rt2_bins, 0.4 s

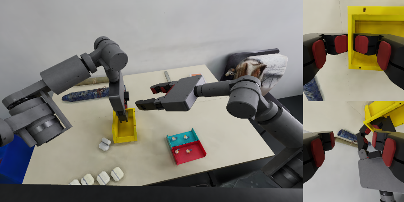R 656 39 919, 45 68 -57, -84 55 0, 106. L 645 172 784, 13 1 -99, -99 -9 -13, 1. Base. Camera 138 0 1455, 67 2 -74, 2 -100 -1

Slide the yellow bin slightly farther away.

0 128 128 128 128 128 128 0 136 119 127 128 128 102 255 128 128 128
